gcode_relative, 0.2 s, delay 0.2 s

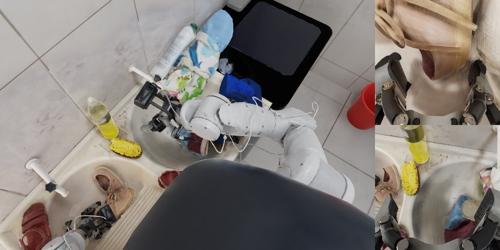R 453 -238 199, 80 13 -59, 17 -99 1, 120. L 472 119 -142, 17 -56 -81, -85 33 -41, 91. Camera 152 -14 892, 24 -34 -91, -81 -58 0

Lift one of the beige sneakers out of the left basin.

T2 G91 G1 X0.1 Y-2.7 Z-2.8 A0.0 B0.0 C0.0 S85.7
